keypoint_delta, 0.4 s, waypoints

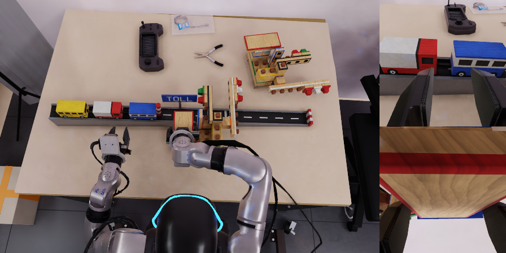R -21 836 298, 1 76 65, -100 0 1, 63. L -224 840 296, 3 26 97, 100 0 -3, 35. Camera 985, 0 94 34, 100 0 0

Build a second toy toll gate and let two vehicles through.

R501516497463509490544511488 L500500500504500500495500500
